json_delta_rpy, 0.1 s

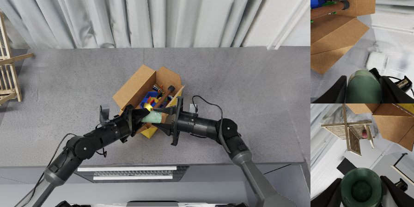R 293 -17 230, 32 92 -22, -74 10 -66, 43. L 289 25 242, 57 -73 -37, 30 -23 92, 36. Camera 6 -14 864, 47 0 -88, 0 -100 0

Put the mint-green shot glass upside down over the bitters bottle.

{"right": {"position": {"x": 0.7, "y": -0.1, "z": 0.1}, "grip": 0.37}, "left": {"grip": 0.31}}
